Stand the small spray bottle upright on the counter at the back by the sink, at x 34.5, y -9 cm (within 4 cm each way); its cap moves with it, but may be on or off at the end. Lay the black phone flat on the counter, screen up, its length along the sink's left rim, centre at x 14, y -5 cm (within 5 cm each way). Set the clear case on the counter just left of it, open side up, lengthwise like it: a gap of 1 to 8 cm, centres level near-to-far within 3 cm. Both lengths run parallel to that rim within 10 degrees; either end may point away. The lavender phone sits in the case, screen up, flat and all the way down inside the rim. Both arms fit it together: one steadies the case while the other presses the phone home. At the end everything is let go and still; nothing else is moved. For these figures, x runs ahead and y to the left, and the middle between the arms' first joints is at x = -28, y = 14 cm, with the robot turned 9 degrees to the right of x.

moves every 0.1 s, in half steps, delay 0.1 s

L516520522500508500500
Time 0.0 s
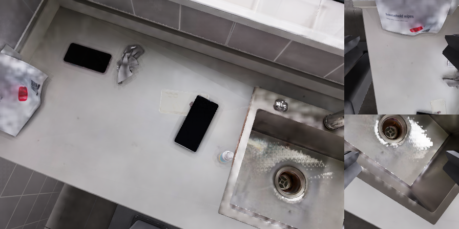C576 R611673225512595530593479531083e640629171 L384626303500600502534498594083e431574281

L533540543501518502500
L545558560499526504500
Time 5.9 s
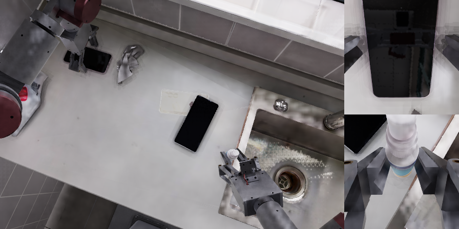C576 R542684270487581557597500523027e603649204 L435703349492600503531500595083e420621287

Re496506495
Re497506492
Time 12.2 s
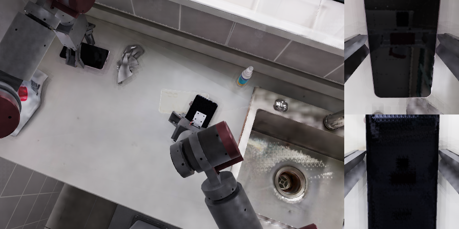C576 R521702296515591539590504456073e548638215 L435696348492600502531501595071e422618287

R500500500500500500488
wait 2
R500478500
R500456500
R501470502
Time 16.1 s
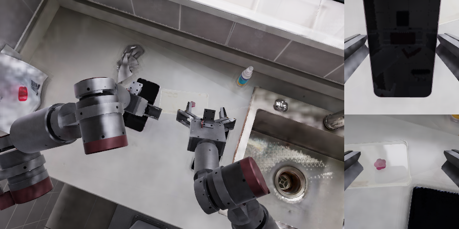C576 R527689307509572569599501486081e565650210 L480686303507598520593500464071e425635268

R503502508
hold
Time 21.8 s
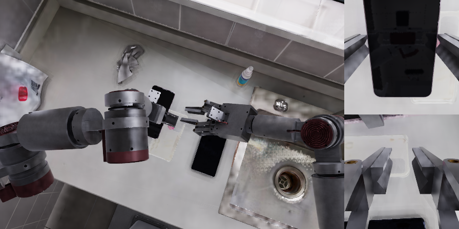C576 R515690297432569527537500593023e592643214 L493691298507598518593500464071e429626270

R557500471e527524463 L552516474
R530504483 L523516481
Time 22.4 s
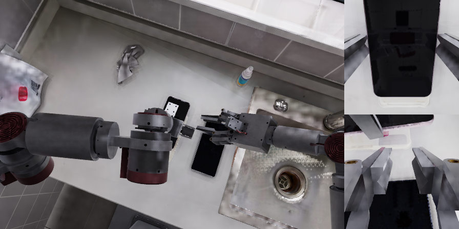C576 R524690292433569527538501592023e598647208 L502695292507598519593500464071e433617270

hold
hold
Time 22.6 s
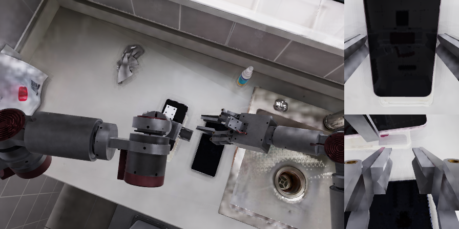C576 R524690292433569527538501592023e598647208 L501697291507598519593501464071e432617271

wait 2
L501506491502498499490
L504512482
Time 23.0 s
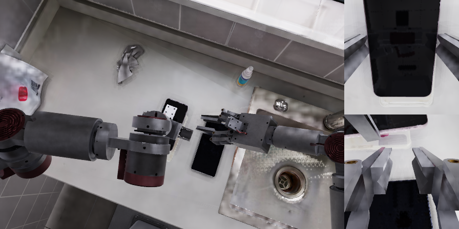C576 R524690292433569527538501592023e598647208 L501696291507598519594500465071e432617271

L502508487
L500502494
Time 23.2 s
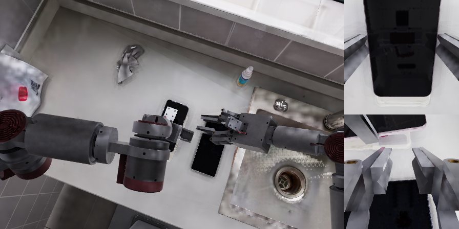C576 R524690292433569527538501592023e598647208 L502697290507598520594500465071e432618271

Le501492502
hold
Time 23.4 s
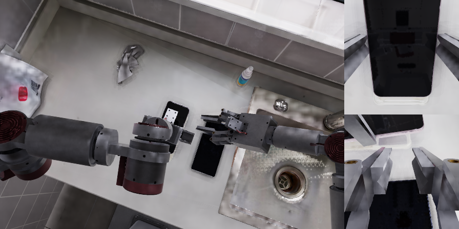C576 R524690292433569527538501592023e598647208 L501697289507598520594500465071e432618271

hold
hold
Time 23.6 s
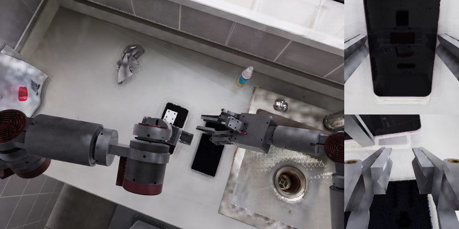C576 R524690292433569527538501592023e598647208 L501698289507598520594501465071e432617271

hold
hold
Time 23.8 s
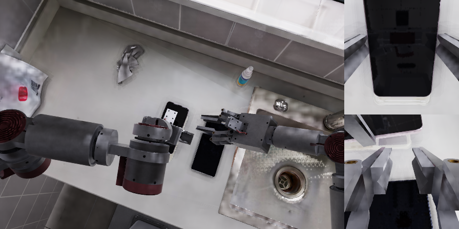C576 R524690292433569527538501592023e598647208 L501698289507598520594501465071e432617271

L496506495
L494512489500498500490
L495512491
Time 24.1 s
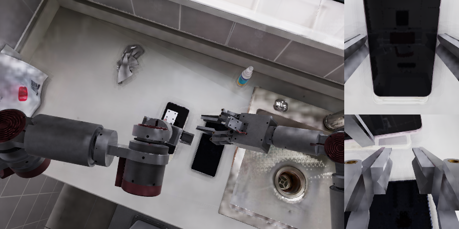C576 R524690292433569527538501592023e598647208 L501698288507598520594500465071e432618271

L495512491
L496506495e498488507
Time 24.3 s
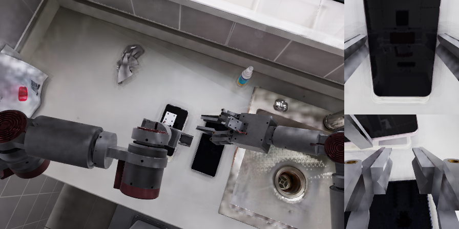C576 R524690292433569527538501592023e598647208 L501699287507598520594500466071e431619271

Le501486508
hold
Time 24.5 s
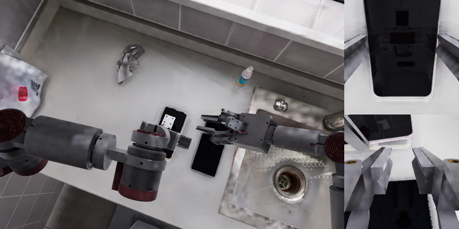C576 R524690292433569527538501592023e598647208 L500701286506598520594501466071e431619272

hold
hold
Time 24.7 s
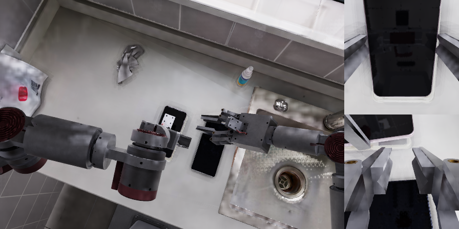C576 R524690292433569527538501592023e598647208 L500700287506598520594501466071e431618272

L502502499
L501504497
L501502497498500501514
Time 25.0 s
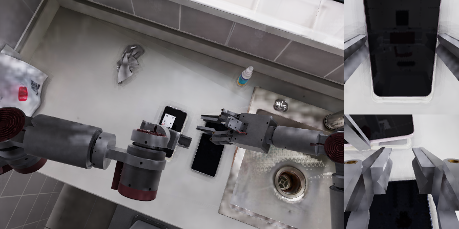C576 R524690292433569527538501592023e598647208 L500700287507598520594500466071e431618272

L502502499498500501512e503490501
L502500499500500500510
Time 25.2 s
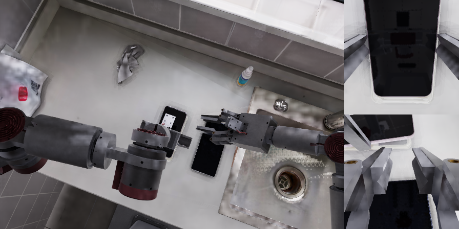C576 R524690292433569527538501592023e598647208 L500701286507598519594501466075e431618272

hold
hold
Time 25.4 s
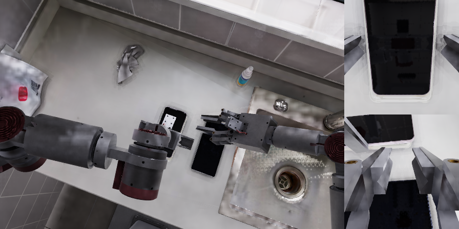C576 R524690292433569527538501592023e598647208 L500701286507598519594501466081e431617272

hold
hold
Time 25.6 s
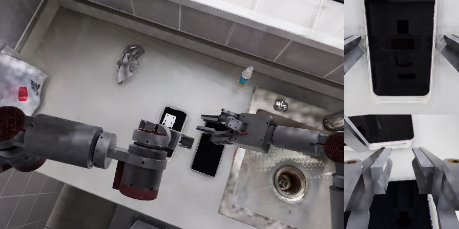C576 R524690292433569527538501592023e598647208 L500701287507598520594501466081e431617272

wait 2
L494502489
L491506480500502500500
L491510480
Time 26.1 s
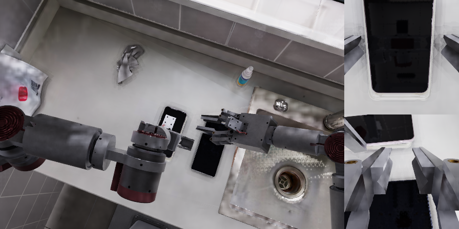C576 R524690292433569527538501592023e598647208 L500700285507598520594500465081e431617273

L490516478
L493514486
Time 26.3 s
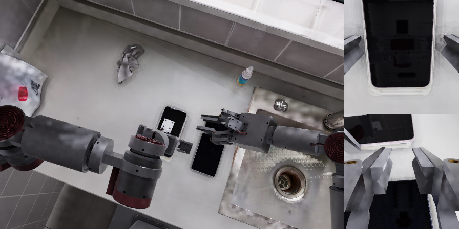C576 R524690292433569527538501592023e598647208 L499701283507598520594500465081e430619273

L495512493e497492510
R473504508e472506506 L497506497e498484511
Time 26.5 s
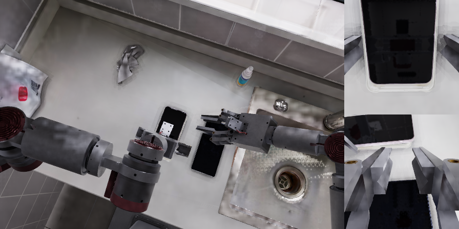C576 R524690292433569527538501592023e598647208 L499703282507598520593500464082e430619273

R446508515e452504513
R430508517 L500500500500500500483
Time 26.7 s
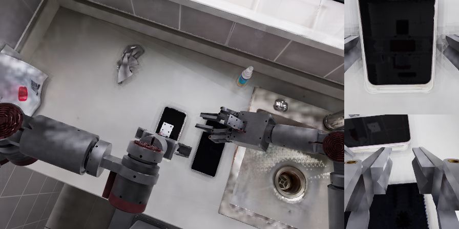C576 R522690294433569528539500592023e595647209 L499703282508598520593500464084e430618274

R428510518 L500502500500500500483
R430508519 L499502498500500500486
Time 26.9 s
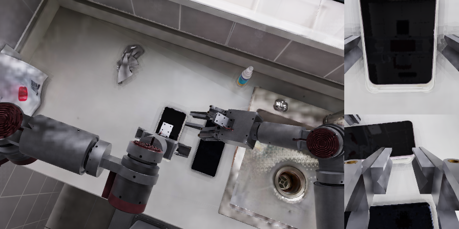C576 R514692296433568528539501592023e590647211 L499702282507598521593501464080e429617274

R436508517 L500502494498500501490
R463504509 L499498496498500501491e501484508
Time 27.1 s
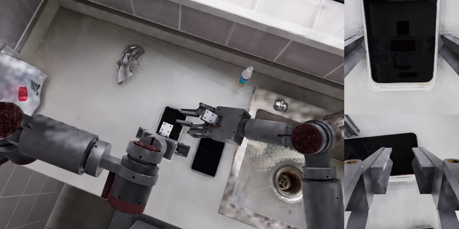C576 R508693298433568528539501592023e585646213 L499702282507598521593501464077e430617274

R488498502 L499502498500500500491e499486509
hold
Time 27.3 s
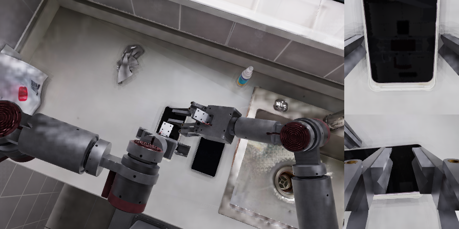C576 R503693298432568527538501592023e582645214 L499702282507598521593501464076e430616275

hold
hold
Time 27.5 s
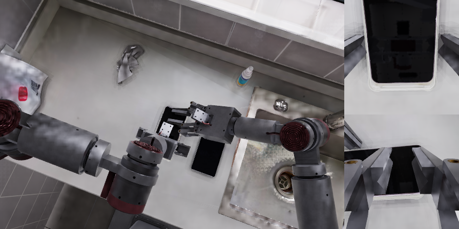C576 R503693298432568527538501592023e582645214 L499702282507598521593501464076e430615275

hold
L499502498498498501514
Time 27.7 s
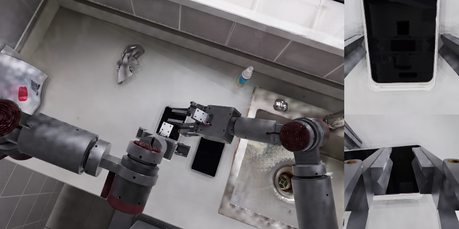C576 R503693298432568527538501592023e582645214 L499702282507598521593501464076e430615275

L499502498498498501507
L499500496500500500505
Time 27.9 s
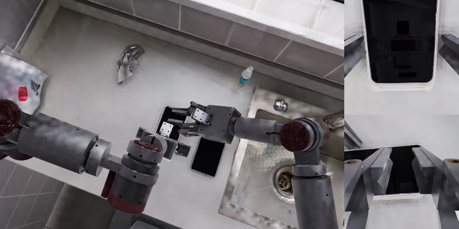C576 R503693298432568527538501592023e582645214 L499702282507598520593501464079e430615275

hold
hold
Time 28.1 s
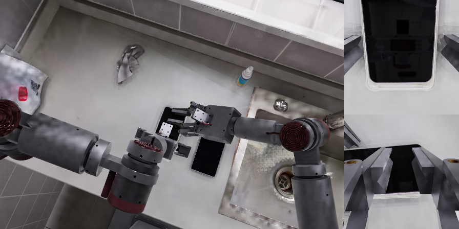C576 R503693298432568527538501592023e582645214 L498702281507598520594500465081e430615275

hold
hold
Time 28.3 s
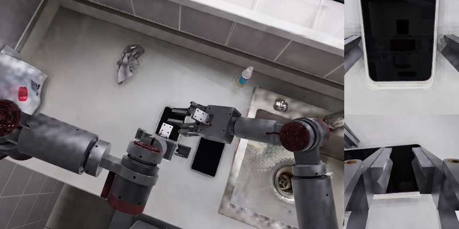C576 R503693298432568527538501592023e582645214 L498702281507598520594501465081e430615275

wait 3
L498500501
L494500502
L495502504
L499504503
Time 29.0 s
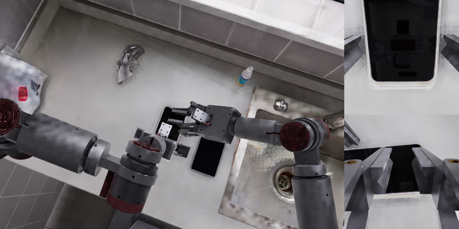C576 R503693298432568527538501592023e582645214 L498703282507598520594501465081e429615275

hold
Le498492507
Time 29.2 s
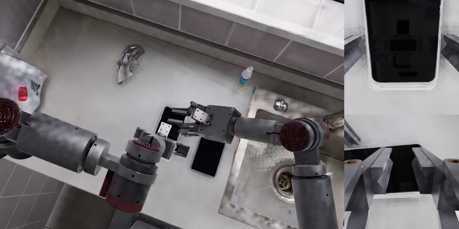C576 R503693298432568527538501592023e582645214 L498703282507598520594501465081e429616276

Le498492507
hold
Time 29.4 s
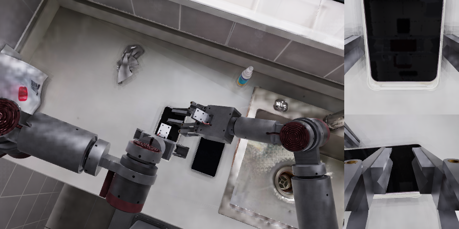C576 R503693298432568527538501592023e582645214 L497704281506598520594501465081e429615276

hold
hold
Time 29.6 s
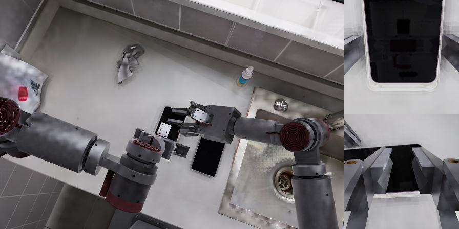C576 R503693298432568527538501592023e582645214 L497704281506598520594501465081e429615276

hold
L500500500500500500485
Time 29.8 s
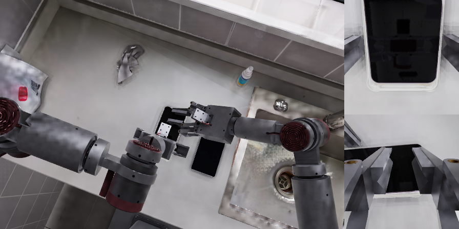C576 R503693298432568527538501592023e582645214 L497704281506598520594501465081e429615276

L500500500500500500485
L500500500500500500489
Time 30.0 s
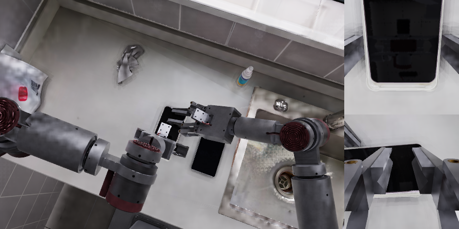C576 R503693298432568527538501592023e582645214 L497704281506598520594501465078e429615276

L500502500500500500489
L500500500499500498489
hold
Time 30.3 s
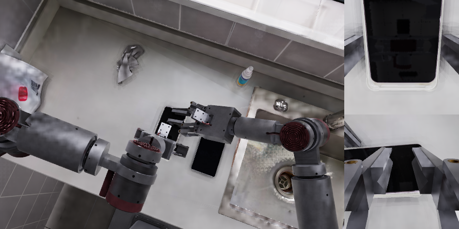C576 R503693298432568527538501592023e582645214 L497703281507598520594501465078e429615276

hold
hold
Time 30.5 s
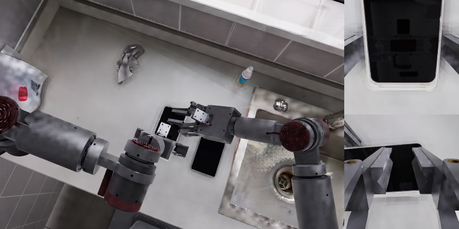C576 R503693298432568527538501592023e582645214 L497703282507598520594500465078e429615276

hold
R500508500500500500484
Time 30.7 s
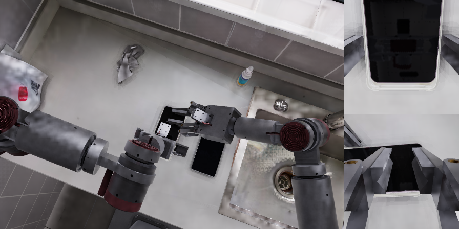C576 R503693298432568527538501592023e582645214 L497703282507598520594500465078e429615276

R500516500500500500484
R499516498500500500484
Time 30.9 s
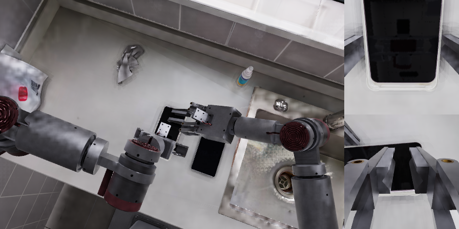C576 R504693298432568528538500592011e582645214 L497703282507598520594500465078e429615276

R499514498500500500495
R499510496
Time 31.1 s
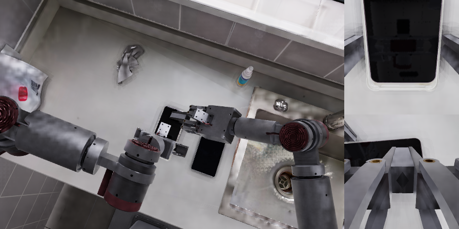C576 R504695299432568528538500592000e582646214 L497703282507598520594500465078e429615276

R498508494
R498506490
